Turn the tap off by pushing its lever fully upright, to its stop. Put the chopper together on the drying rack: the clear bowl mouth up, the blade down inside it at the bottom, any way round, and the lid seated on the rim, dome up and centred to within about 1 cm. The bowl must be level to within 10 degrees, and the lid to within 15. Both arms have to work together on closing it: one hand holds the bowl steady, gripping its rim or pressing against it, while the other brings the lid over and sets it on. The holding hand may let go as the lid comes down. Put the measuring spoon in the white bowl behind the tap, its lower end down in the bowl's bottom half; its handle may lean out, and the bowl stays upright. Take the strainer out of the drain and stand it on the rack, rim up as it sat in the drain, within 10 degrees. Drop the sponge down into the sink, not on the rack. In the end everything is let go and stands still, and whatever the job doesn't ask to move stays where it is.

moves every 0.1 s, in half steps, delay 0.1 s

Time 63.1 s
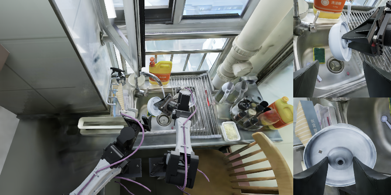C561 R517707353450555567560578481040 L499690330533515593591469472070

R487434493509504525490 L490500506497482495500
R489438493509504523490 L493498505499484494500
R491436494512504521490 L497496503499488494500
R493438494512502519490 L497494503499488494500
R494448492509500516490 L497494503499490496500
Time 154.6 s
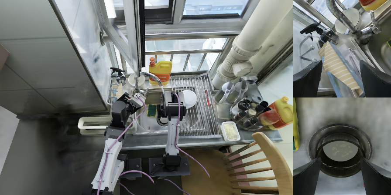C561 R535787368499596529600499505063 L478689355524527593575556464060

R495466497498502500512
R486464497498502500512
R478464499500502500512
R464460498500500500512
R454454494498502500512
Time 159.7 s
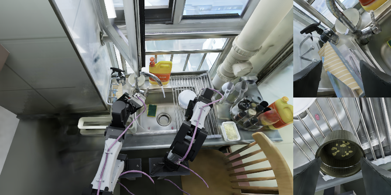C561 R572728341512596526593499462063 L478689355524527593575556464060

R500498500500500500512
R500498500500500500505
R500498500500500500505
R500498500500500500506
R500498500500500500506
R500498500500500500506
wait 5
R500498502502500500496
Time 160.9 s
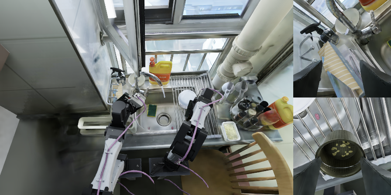C561 R572728341512596526593499462063 L478689355524527593575556464060

hold
hold
hold
hold
hold
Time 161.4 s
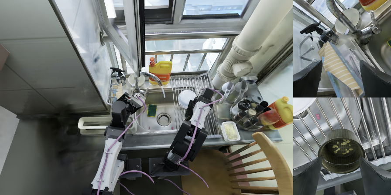C561 R572728341511596526593499463061 L478689355524527593575556464060

R502488500
R502480500
R504464501
R508448508507500495500
R515436505521494490500
R518428500531490489500
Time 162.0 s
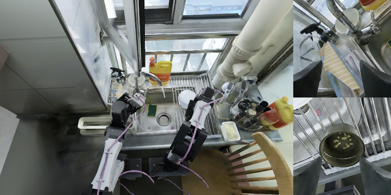C561 R571725340510596525593500463061 L478689355524527593575556464060

R520422492540486487506
R517428487542482487506
R510438482540480488505
R504444480539476490500
R504446484539476490500
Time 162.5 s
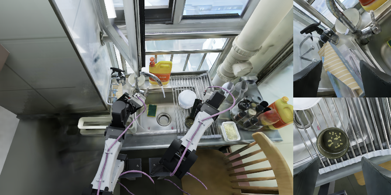C561 R576710337517586548594500467066 L478689355524527593575556464060

R503444486541474489500
R497466495528478494500
R489488502515482499500
R487506505506486501500
R491510502502492502500
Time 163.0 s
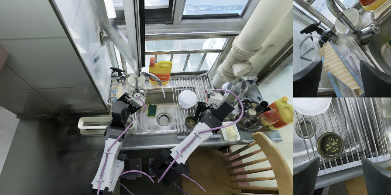C561 R578699334517571568597500477067 L478689355524527593575556464060

R496510501
R496510501
R498510500
R500506500
hold
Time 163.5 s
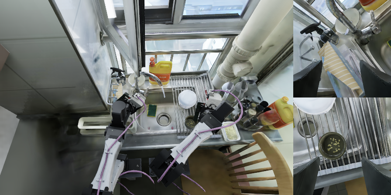C561 R577700334514571569598501479067 L478689355524527593575556464060

hold
hold
hold
hold
hold
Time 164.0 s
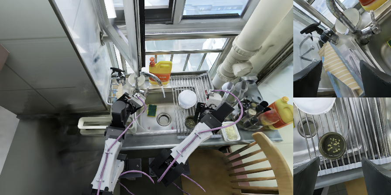C561 R577700334514571569598501480067 L478689355524527593575556464060

hold
hold
hold
hold
hold
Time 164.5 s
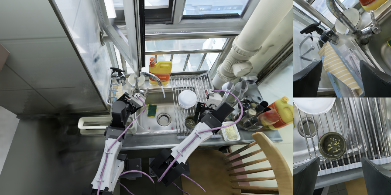C561 R577700335514571569598501480067 L478689355524527593575556464060

hold
hold
hold
hold
hold
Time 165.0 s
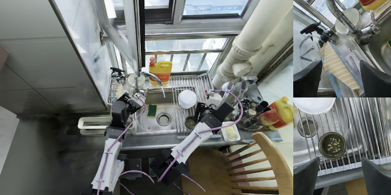C561 R577700335514571569598501480067 L478689355524527593575556464060

done
